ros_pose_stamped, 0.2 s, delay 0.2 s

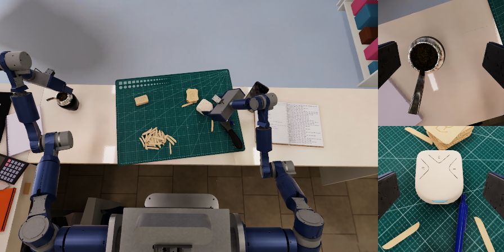R 561 -135 62, 34 46 -82, 81 -59 0, 86. L 572 516 194, 24 -10 -97, -31 -95 2, 86. Camera 70 -22 1127, 34 -1 -94, 1 -100 2
right_pose: {position: {x: 0.5606, y: -0.1347, z: 0.0622}, orientation: {x: -0.851, y: -0.432, z: -0.266, w: 0.136}}
right_gripper: {position: 0.0860}
left_pose: {position: {x: 0.5720, y: 0.5160, z: 0.1943}, orientation: {x: 0.980, y: -0.152, z: 0.128, w: 0.032}}
left_gripper: {position: 0.0857}

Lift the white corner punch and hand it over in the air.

right_pose: {position: {x: 0.5666, y: -0.1247, z: 0.0378}, orientation: {x: -0.852, y: -0.431, z: -0.264, w: 0.137}}
left_pose: {position: {x: 0.5717, y: 0.5173, z: 0.1922}, orientation: {x: 0.980, y: -0.149, z: 0.127, w: 0.030}}
